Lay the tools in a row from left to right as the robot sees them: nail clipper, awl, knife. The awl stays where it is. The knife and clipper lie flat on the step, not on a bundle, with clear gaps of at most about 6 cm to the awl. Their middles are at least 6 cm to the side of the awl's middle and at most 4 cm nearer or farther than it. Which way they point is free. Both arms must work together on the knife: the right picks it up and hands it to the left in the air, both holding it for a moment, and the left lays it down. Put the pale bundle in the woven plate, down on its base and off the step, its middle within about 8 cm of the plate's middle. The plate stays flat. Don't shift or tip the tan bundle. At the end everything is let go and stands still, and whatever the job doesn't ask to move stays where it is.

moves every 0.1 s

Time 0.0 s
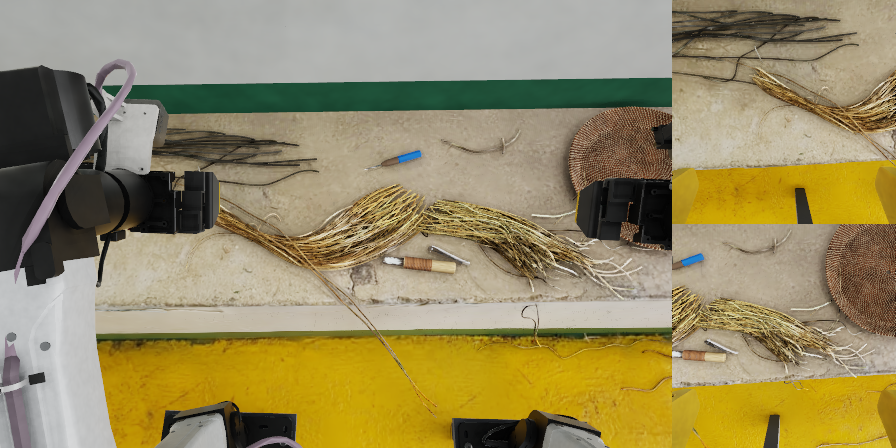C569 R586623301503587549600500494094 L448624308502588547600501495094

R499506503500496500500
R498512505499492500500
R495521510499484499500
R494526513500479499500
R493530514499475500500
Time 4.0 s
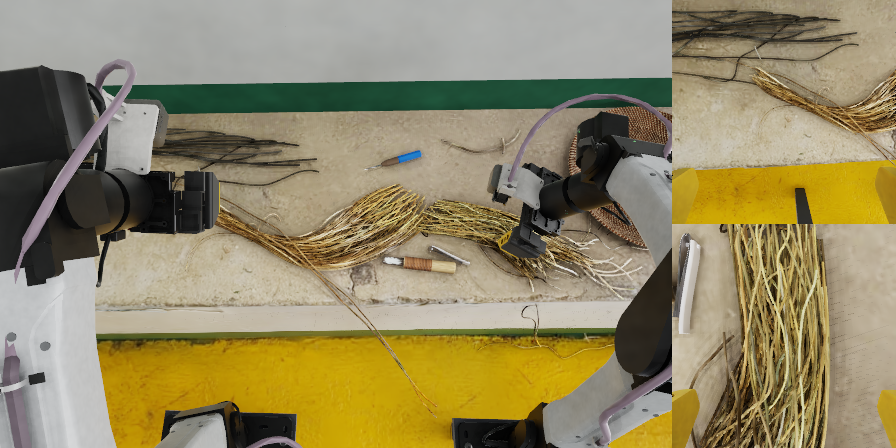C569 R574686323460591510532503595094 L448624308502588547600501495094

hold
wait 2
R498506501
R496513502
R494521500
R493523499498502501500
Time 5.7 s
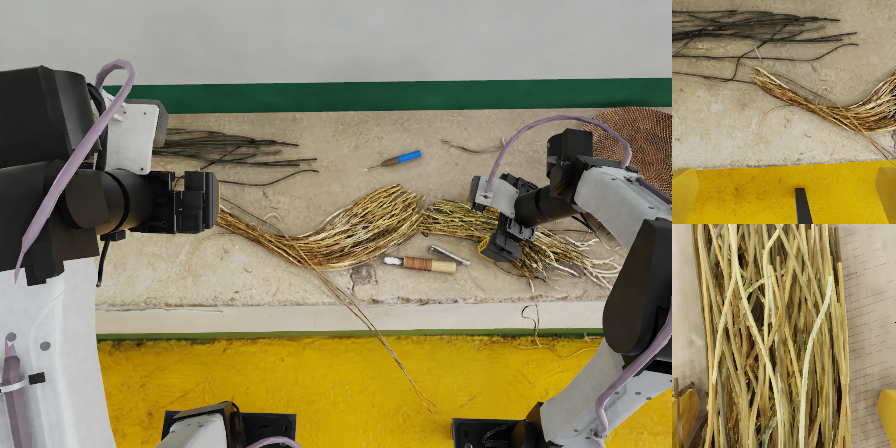C569 R569699325460591511531502595094 L448624308502588547600501495094

R500505498
R501504498
R501503498
R501503497
R501503497
R501503497
R501503497
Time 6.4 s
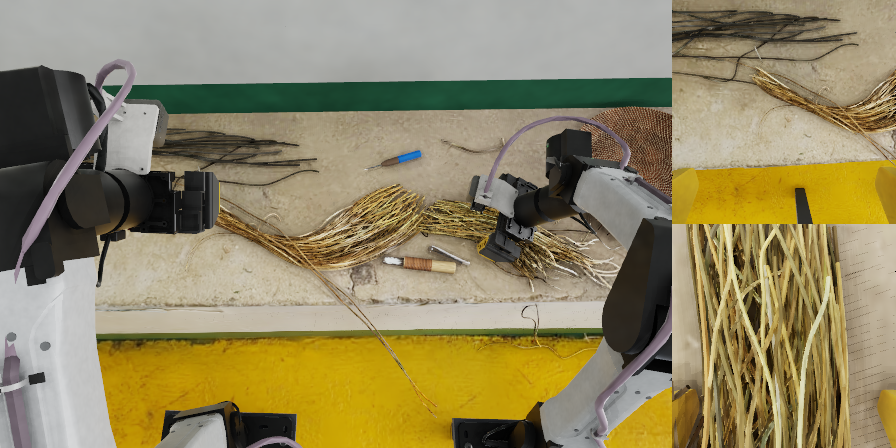C569 R569699326460591512532502595094 L448624308502588547600501495094

R501503497
R501503497
R501503497499501499460
R501503497499501499460
R501503496498501499460
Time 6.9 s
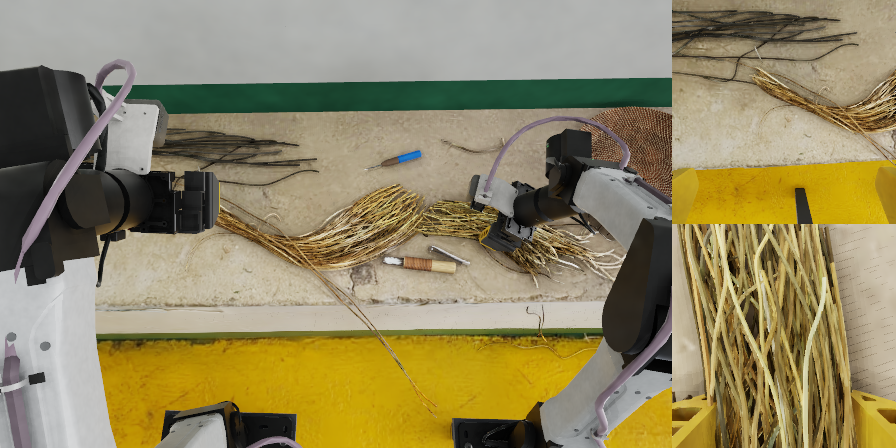C569 R569699326459590513533502595055 L448624308502588547600501495094

R501503496498500499460
R501503496498500499460
R501503496498500499460
R502503496498500499460
R505490500501500499490 L508505500
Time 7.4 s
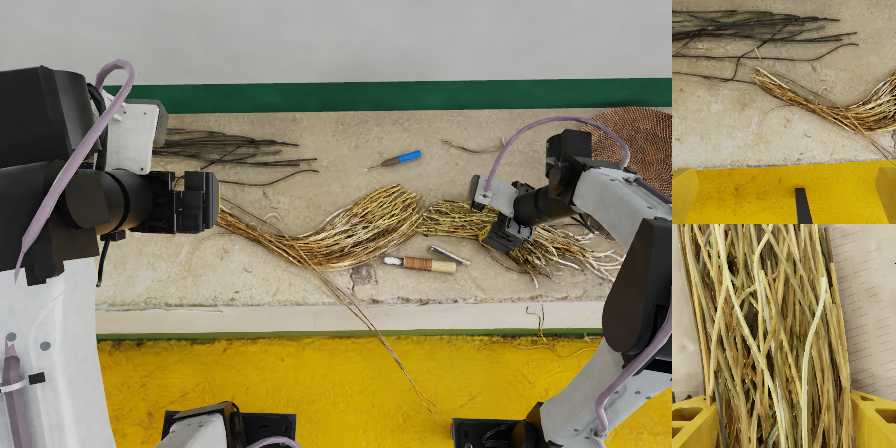C569 R569699326459590513533502595054 L449624308502588547600501495094

R508477504503500498490 L516510500500502500500
R511465503503500498490 L527515500
R515453508506500498490 L532515499502501500500
R515451516510500498490 L526509497
R527450527513504498490 L520508498502498500500
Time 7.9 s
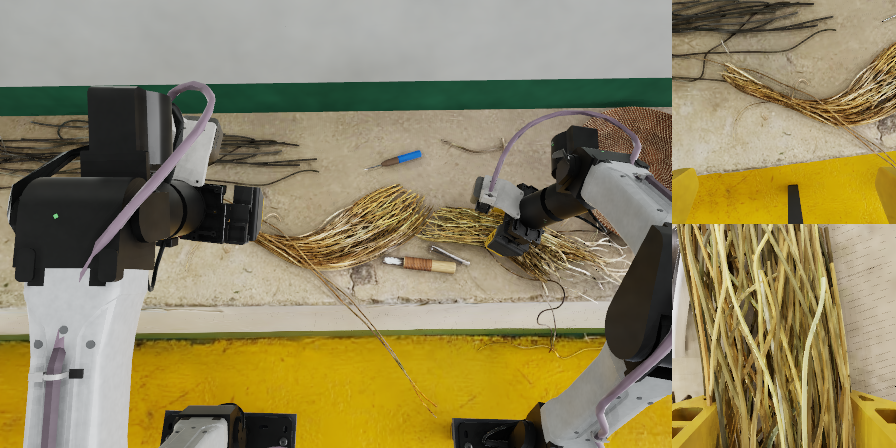C569 R570694322460591505533510594054 L461632308505590544599500488094

R537453530512508499490 L519508499503498500500
R545456531511510499490 L523510499502499500500
R536464527511508499490 L516506498
R536472525509510499490 L518507499503498500500
R539478523506513500490 L523510501503499500500
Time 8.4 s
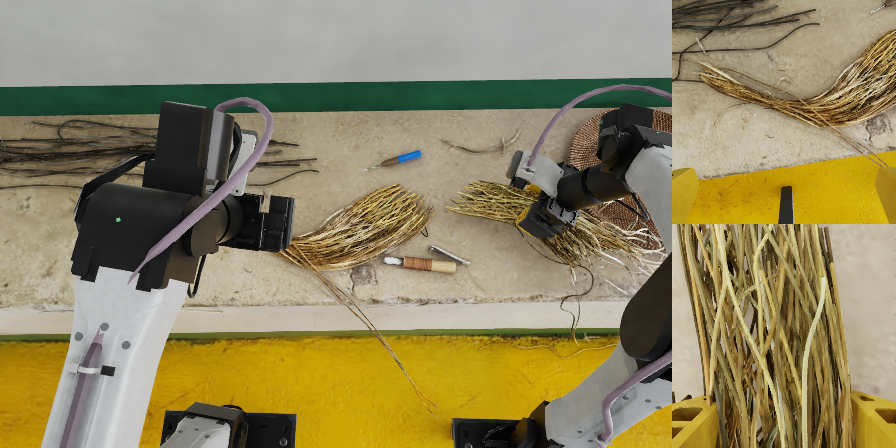C569 R583684328462591514544504590054 L470639307506590543599501485094

R541479523506515500490 L524511499
R545482523505517499490 L524512500502498500500
R546484523505519499490 L525513501502498500500
R545485523505518499490 L524513501
R547485522504519500490 L525516502501498500500
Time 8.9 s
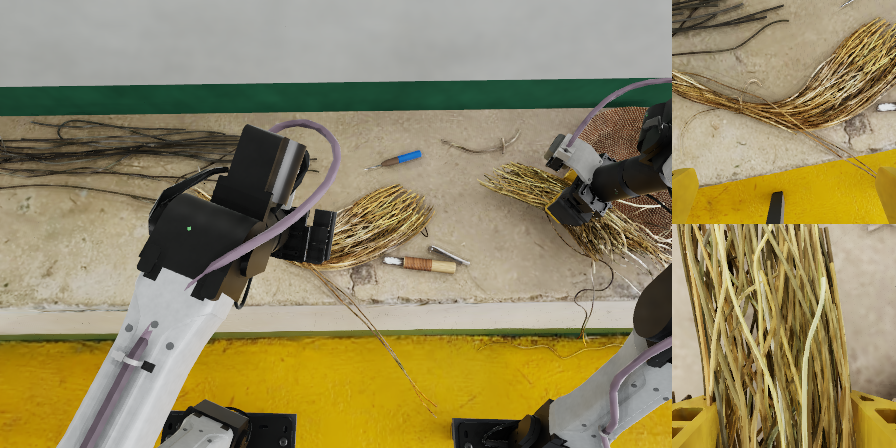C569 R598684333466592522562505578054 L482645306507590543598501481094

R549484524505520499490 L526518503501499500500
R547484522505519499490 L525517502
R547484521504520499490 L525517502500499500500
R549484521504520499490 L527517502
R547484520505519499490 L525517503500499500500
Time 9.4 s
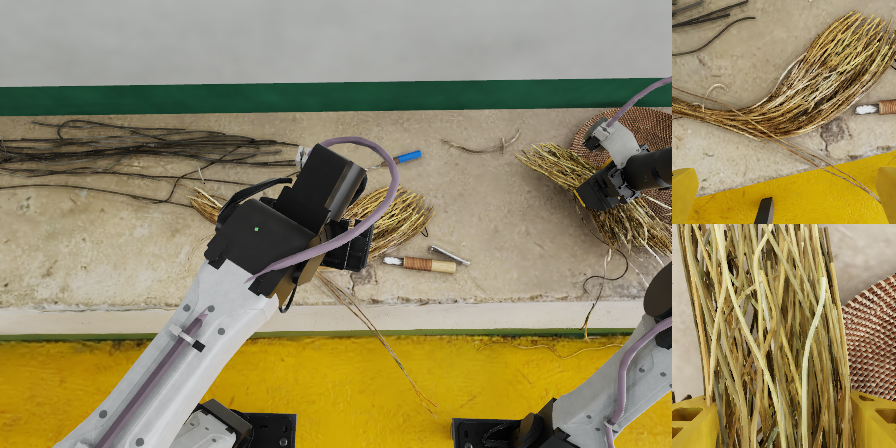C569 R614684340473592529579505561054 L495653306509590542597501477094

R549485519504520499490 L525518502500499500500
R551484519504521499490 L526518503501499500500
R548484519504520499490 L526517502501500501500
R550484518504520498490 L526518502
R551483518504521498490 L527518502501500500500
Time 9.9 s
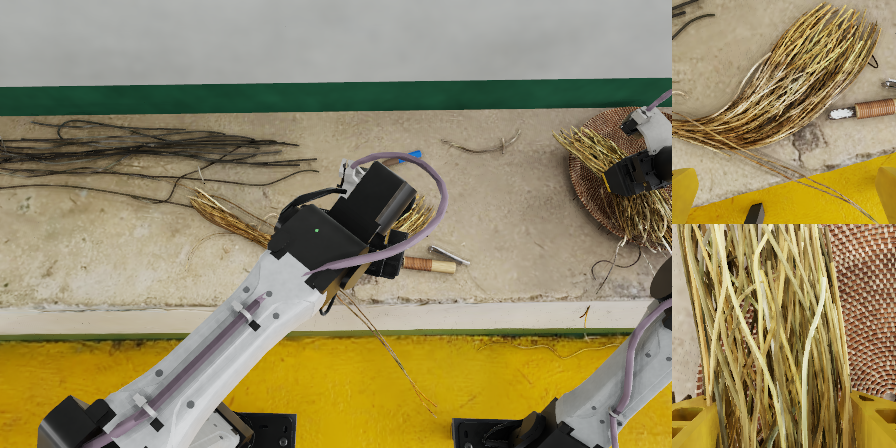C569 R630685345480592533591506540054 L507660306510591541596502474094

R549484517505520498490 L525518502
R548487515504520498490 L527519502500500500500
R547490514504520498490 L531521502500500501500
R540491512504517498490 L527517502
R530502507504512498490 L529514504502500499500
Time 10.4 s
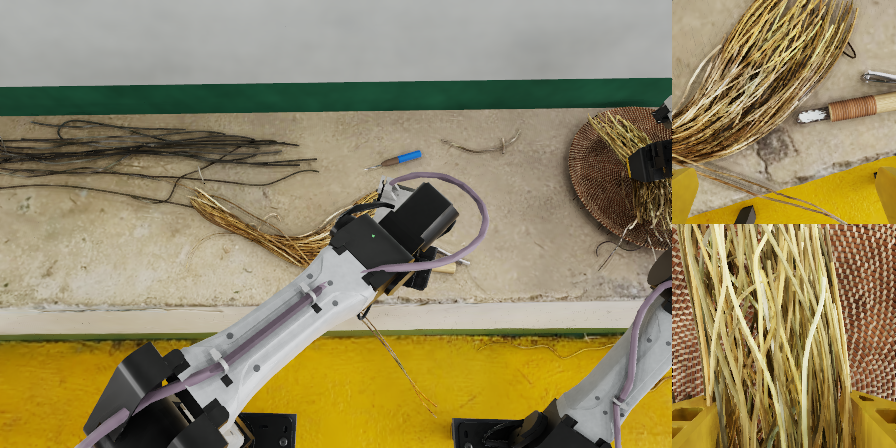C569 R643687350488593535598506519054 L518671305509592538595503470094

R523512505504507498490 L533510507503500498500
R519512504505504498490 L530507507503500498500
R513514499502503500490 L533508507503500498500
R512512498502502500490 L537508509503501497500
R512505500503502499490 L534506509503501497500
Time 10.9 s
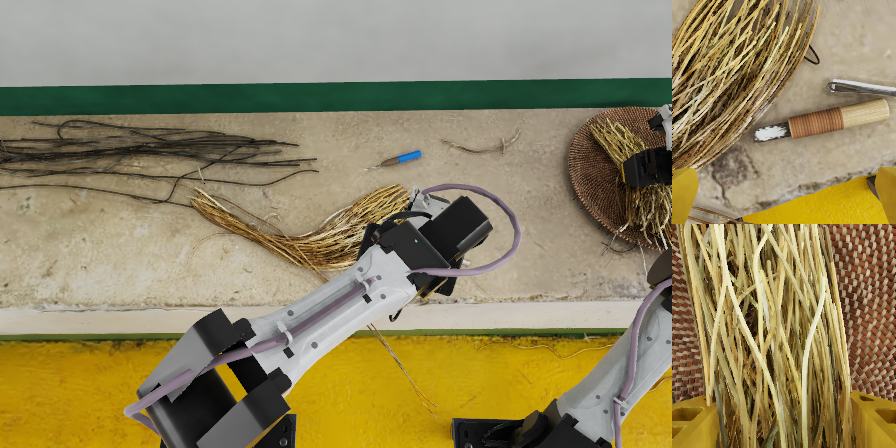C569 R646695351490593537599505516053 L530679305510592537594503466094

R512501500503502498490 L533508507503501497500
R512499500503502498490 L533506507503500497500
R512497500503502499490 L534506507503501497500
R512494501504501498490 L524502507503500497500
R512494500504501499490 L521500507503499497500
